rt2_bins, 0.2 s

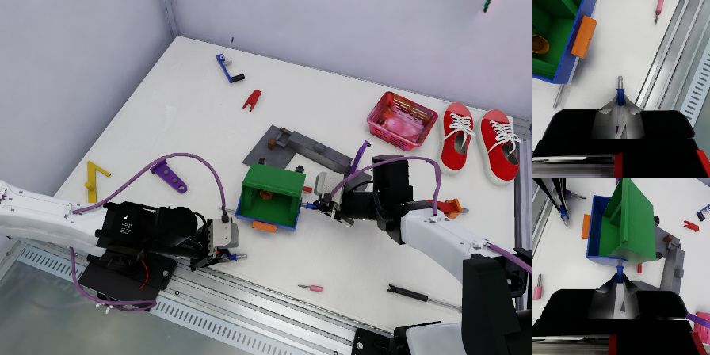R 238 -55 80, 3 88 -47, 96 11 27, 11. L 80 102 21, 33 -74 -58, -91 -41 -1, 11. Camera -153 -67 800, 50 17 -85, 33 -94 1

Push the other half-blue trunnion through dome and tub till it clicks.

0 128 128 128 128 128 128 255 129 129 135 128 128 130 255
